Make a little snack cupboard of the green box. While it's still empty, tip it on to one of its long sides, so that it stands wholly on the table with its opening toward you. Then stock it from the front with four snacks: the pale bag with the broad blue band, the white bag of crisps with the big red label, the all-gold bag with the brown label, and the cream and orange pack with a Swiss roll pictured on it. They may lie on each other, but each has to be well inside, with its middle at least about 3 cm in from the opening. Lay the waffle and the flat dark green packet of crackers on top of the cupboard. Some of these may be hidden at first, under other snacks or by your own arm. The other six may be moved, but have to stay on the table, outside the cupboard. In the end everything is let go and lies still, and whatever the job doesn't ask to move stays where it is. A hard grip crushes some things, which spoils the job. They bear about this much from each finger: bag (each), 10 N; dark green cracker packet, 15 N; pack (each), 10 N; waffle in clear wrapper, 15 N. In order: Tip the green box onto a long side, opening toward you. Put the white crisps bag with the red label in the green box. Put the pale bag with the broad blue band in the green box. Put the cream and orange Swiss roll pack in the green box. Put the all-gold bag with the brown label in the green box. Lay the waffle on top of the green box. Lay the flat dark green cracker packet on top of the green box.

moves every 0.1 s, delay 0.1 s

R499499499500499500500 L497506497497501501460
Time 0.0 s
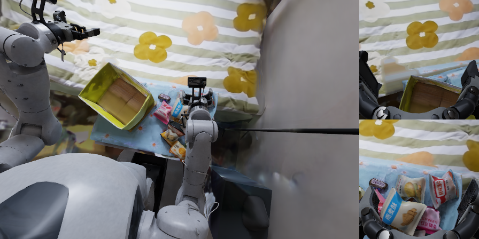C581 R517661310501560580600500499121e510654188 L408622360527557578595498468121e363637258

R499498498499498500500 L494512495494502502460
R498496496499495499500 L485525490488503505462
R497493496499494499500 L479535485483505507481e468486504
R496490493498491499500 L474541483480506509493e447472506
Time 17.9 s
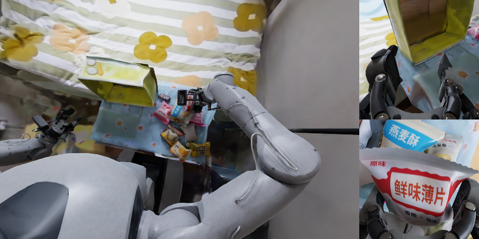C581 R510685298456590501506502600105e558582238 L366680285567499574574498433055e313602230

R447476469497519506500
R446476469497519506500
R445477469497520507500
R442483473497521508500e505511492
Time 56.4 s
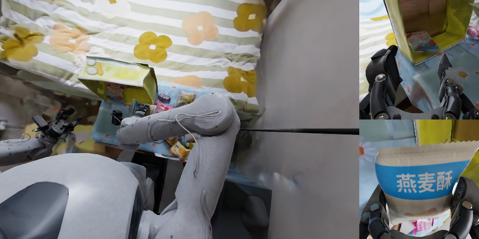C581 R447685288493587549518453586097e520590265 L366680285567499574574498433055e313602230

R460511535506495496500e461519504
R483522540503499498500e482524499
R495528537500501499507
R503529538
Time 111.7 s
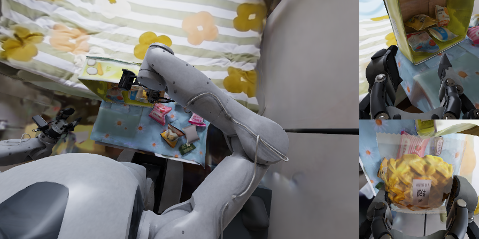C581 R468649301478597505525501597083e544590252 L366680285567499574574498433055e313602230

R441490529502498502500
R438493528502498503500
R436495526501497503500
R436495527501497503500e439490519
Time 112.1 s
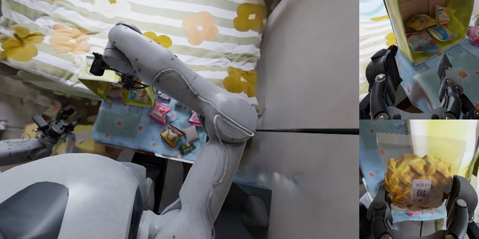C581 R444644313473596506523500597083e524585264 L366680285567499574574498433055e313602230

R436495527501498504500e435490514
R439495527502498502500
R441499525501498502500
R443503522501499503500
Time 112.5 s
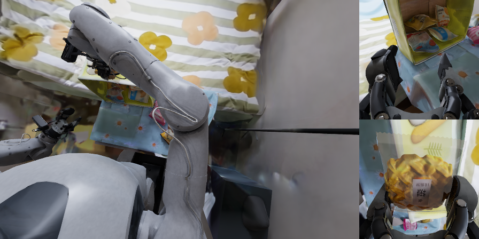C581 R420642324469595507519500598083e499583268 L366680285567499574574498433055e313602230

R461514514
R477522505
R491519501
R496513499
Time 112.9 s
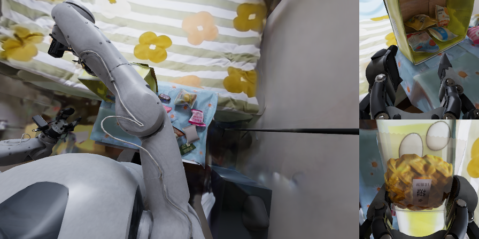C581 R407647330466594507519499598083e478585265 L366680285567499574574498433055e313602230

R499506500
R500503500
hold
hold
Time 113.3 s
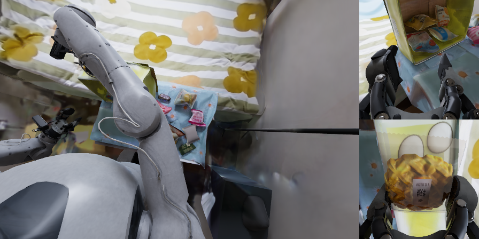C581 R406649330467594507519499598083e476586265 L366680285567499574574498433055e313602230

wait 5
R500502500
R500504500
R500504500
R500504500
R499504500
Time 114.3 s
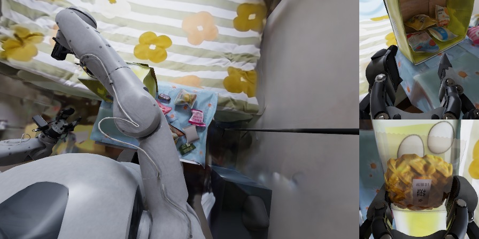C581 R406651330467594507519499598083e476587265 L366680285567499574574498433055e313602230

R499504499
R500504499
R500504500
R501505501
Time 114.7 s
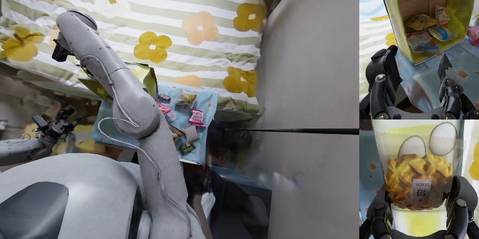C581 R405652329466594507519499598083e475588265 L366680285567499574574498433055e313602230

R501505500
R500504499
R500504500
R501504501
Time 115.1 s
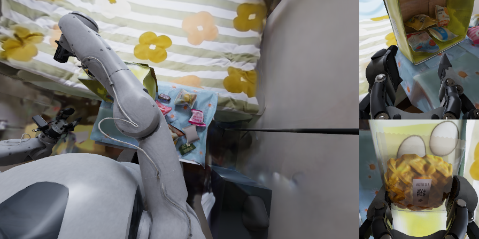C581 R405654329466594507519499598083e475588264 L366680285567499574574498433055e313602230

R500500500
R500500500
hold
hold
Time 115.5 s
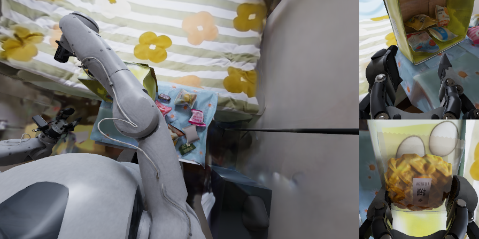C581 R405654330466594507519499598083e475589264 L366680285567499574574498433055e313602230

hold
hold
R500500500500500500516
R500500500500500500516
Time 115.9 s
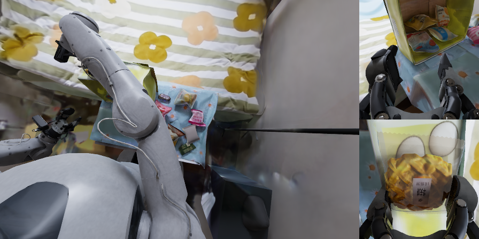C581 R405654330466594507519499598085e474589264 L366680285567499574574498433055e313602230

R500500500500500500511
hold
hold
hold
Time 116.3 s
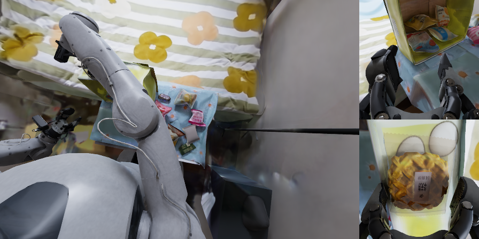C581 R405654330466594507519499598098e475588264 L366680285567499574574498433055e313602230

hold
R502495499
R504490499
R511476499
R517466497
R532474484501496500500
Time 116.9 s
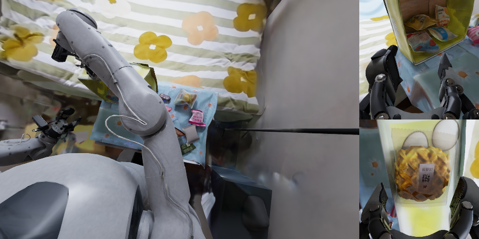C581 R408649328467594506519500598098e482586266 L366680285567499574574498433055e313602230

R545487470501493499500
R554497462500492498500
R555500460500491498500
R554503459501491498500
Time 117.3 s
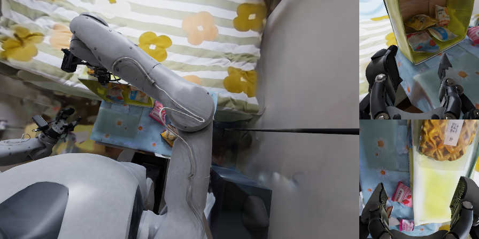C581 R424645315468595504508499600098e508584268 L366680285567499574574498433055e313602230

R554504459501492498500
R554505459500492498500
R554505459500492497500e554491473
R553510459501492497500e551493469
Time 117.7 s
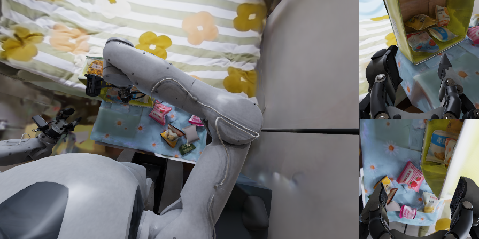C581 R445647297471596500494499600098e532584261 L366680285567499574574498433055e313602230

R552514459501492498500
R550521460500493498500
R548526460500493498500
R545533460499493499500
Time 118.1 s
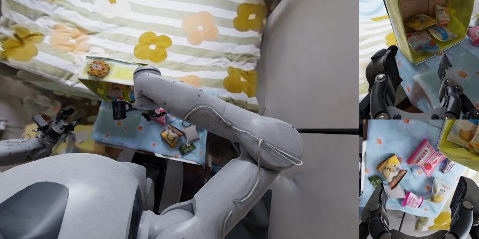C581 R466654281475597498481497598098e550584248 L366680285567499574574498433055e313602230

R543537461499494499500
R542539461499495498500
R541539461498494499500
R541540461498494499500
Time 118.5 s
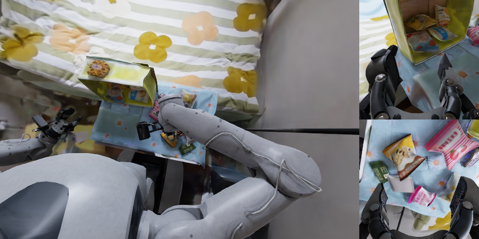C581 R483669267478598497470497595098e562590231 L366680285567499574574498433055e313602230

R541540460498495498500
R540539459498495498500
R540540459498495499500
R538541460498495499500
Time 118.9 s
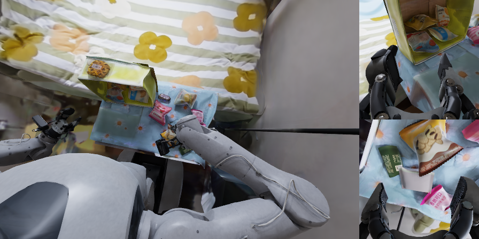C581 R500685253482598495459497591098e568595213 L366680285567499574574498433055e313602230

R536542462498496498500
R524538472498498499500
R512535481
R504524490
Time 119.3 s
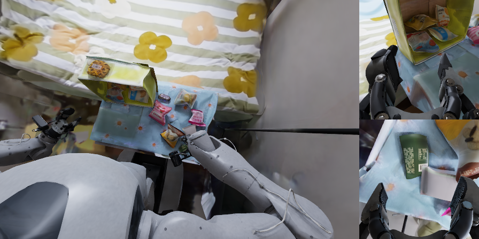C581 R511701242484598494454498589098e570596202 L366680285567499574574498433055e313602230

R499515494
R498506499
R499502500e500499506
Re500498505
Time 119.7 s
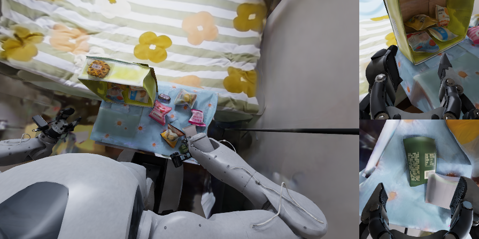C581 R512706240484598493454499589098e570597203 L366680285567499574574498433055e313602230

R500499502
R499499502
hold
hold
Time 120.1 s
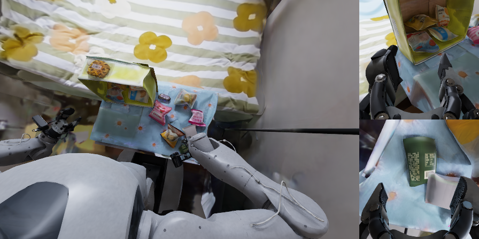C581 R512706240484598493454499589098e570597204 L366680285567499574574498433055e313602230

hold
hold
R498502500500499499472
R496504499500499499472
R495505498499500500482
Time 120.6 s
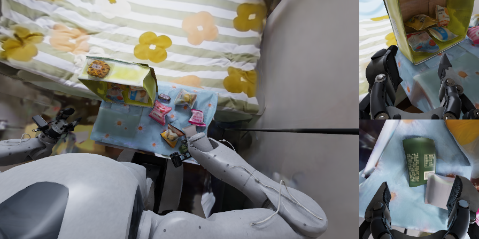C581 R511707240484598493454499589081e569597205 L366680285567499574574498433055e313602230

R496506497
R496506498
R497504497
R499505497
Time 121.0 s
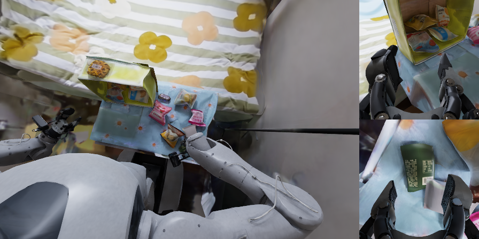C581 R509709240484598492454499589071e569598207 L366680285567499574574498433055e313602230

R500507498e499498510
R499508498e499498512
R500506501
R499506500
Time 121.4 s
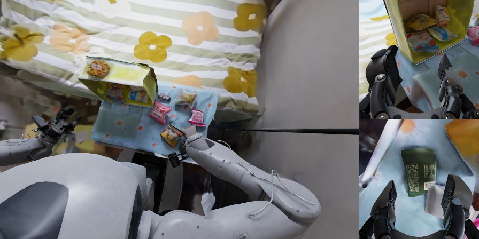C581 R509711239484598492454500589071e568598210 L366680285567499574574498433055e313602230

R499506499
R499507498
R500508498
R500500500
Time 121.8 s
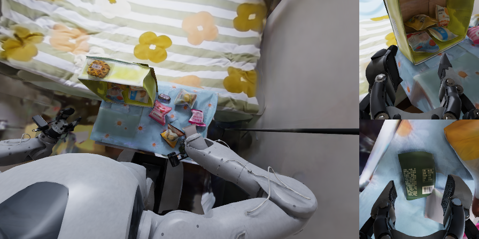C581 R508713239484598492454499589071e568599212 L366680285567499574574498433055e313602230

R500500500
hold
hold
hold
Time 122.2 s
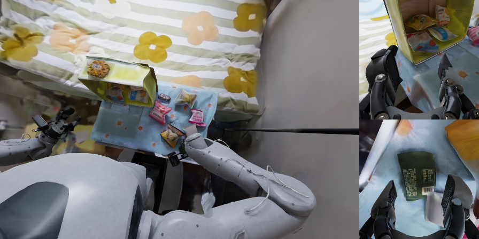C581 R508714239484598492454500589071e568600212 L366680285567499574574498433055e313602230

hold
R498501498501500500491
R496501496501500500491
R495501494500500500494
R497503496
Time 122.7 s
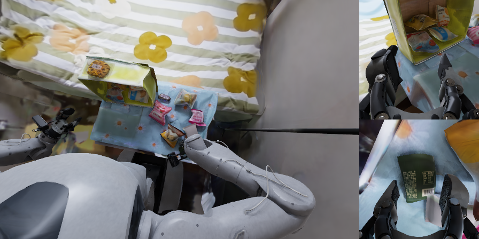C581 R508714239484598493454499589062e568600212 L366680285567499574574498433055e313602230

R497506498
R499506499
R499505498
R499504498
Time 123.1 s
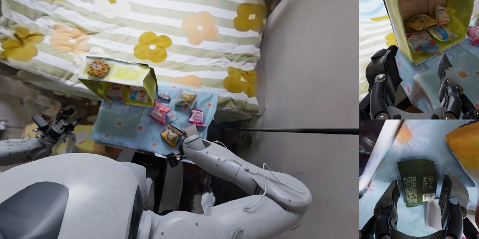C581 R507716238484598493454499589062e567601213 L366680285567499574574498433055e313602230

R500504498
R500504499e499499507
R500504499e498499508
R500500500
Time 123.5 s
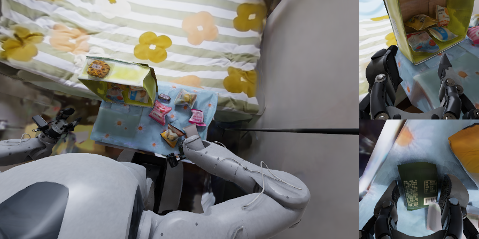C581 R506717238484598493454499589062e567601214 L366680285567499574574498433055e313602230

hold
R500499500
R500498500
hold
hold
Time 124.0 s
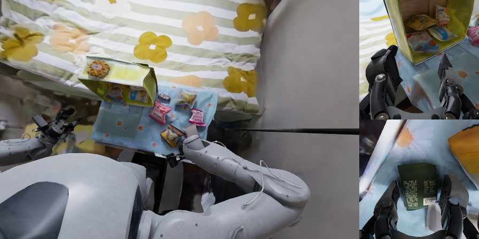C581 R506717238484598493454499589062e567601215 L366680285567499574574498433055e313602230

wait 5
R501500500500500500495
R501500500500500500495
R500500500500500500491
R500500500500500500491
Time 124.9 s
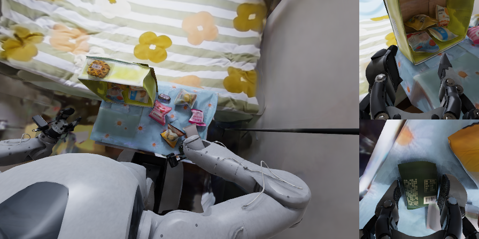C581 R507717238484598493454499589056e567601215 L366680285567499574574498433055e313602230

R500500500500500500491
R500500500500500500491
R500500500500500500491
R500500500500500500491
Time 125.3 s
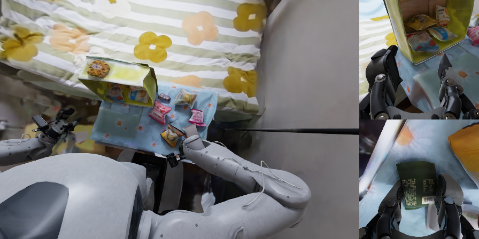C581 R507717238484598493454499589048e567601215 L366680285567499574574498433055e313602230

R500500500500500500495
R500500500500500500495
R500496499500500500495
R500493498500500500506
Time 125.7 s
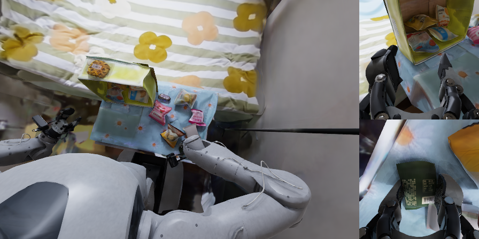C581 R506717238484598493454499589048e567600214 L366680285567499574574498433055e313602230

R501484496
R502477495
R501477495
R501480496
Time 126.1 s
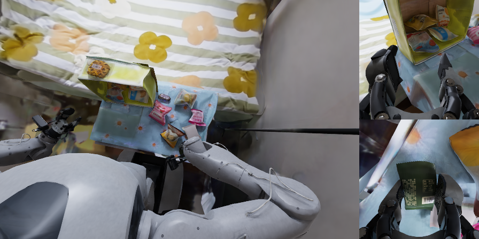C581 R507710236484598492454500589048e569598210 L366680285567499574574498433055e313602230

R501486498
R501492500
R501496501
hold
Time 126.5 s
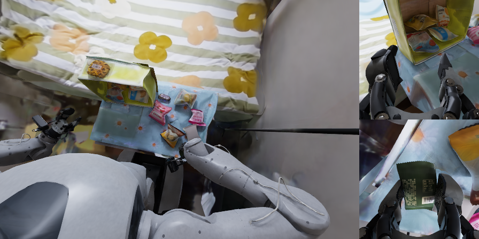C581 R507705234484598493454499589048e570595206 L366680285567499574574498433055e313602230

hold
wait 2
R497492505
R494485510500501500500
R487468524500503500500
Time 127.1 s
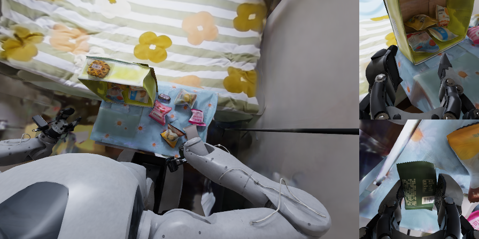C581 R507703235484598492455500589048e570595206 L366680285567499574574498433055e313602230

R482455533500503500500
R479448541501502500500
R479446542501503500500
R479445544502503500500
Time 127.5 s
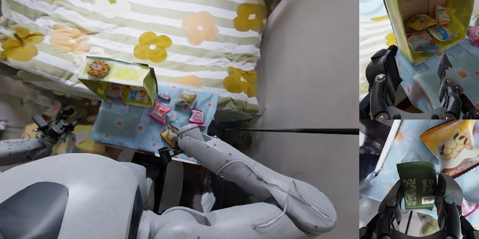C581 R500685246484598490461503592048e569591213 L366680285567499574574498433055e313602230

R479445543502503499500
R480445544502504499500
R480446544502503499500
R477449546501504499500
